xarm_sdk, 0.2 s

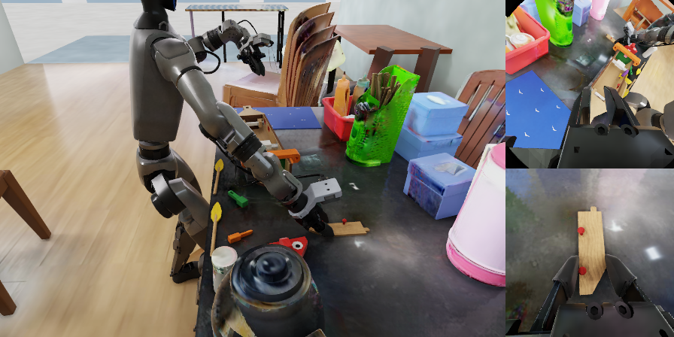R 250 -455 12, 67 -25 -70, -34 -94 0, 38. L 312 75 225, 11 -81 -58, -89 -34 30, 18. Camera -124 -886 519, 33 78 -54, 92 -39 0
right.set_servo_cartesian([249.9, -455.1, 12.3, 179.9, -45.4, -20.1])
right.set_gripper_position(394)
left.set_servo_cartesian([312.2, 74.9, 225.4, 152.9, -49.2, -48.2])
left.set_gripper_position(190)

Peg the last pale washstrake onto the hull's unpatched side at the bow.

right.set_servo_cartesian([248.2, -454.3, 10.4, 179.4, -44.9, -19.2])
right.set_gripper_position(0)
left.set_servo_cartesian([312.1, 74.7, 225.5, 152.9, -49.2, -48.2])
left.set_gripper_position(192)
